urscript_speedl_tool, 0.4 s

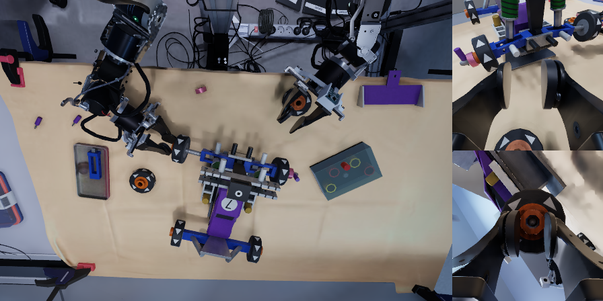R -155 605 -206, 69 30 -66, 24 76 60, 24. L 126 547 -132, -62 4 -78, -78 1 62, 29. Camera 679, -2 94 -34, 100 2 0

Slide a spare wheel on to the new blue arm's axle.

speedl(in_tool([-0.046, 0.004, 0.058, 0.00, 0.00, 0.00]), a=5) # right
rq_move(255) # right
speedl(in_tool([0.000, 0.000, 0.000, 0.00, 0.00, 0.00]), a=5) # left
rq_move(171) # left
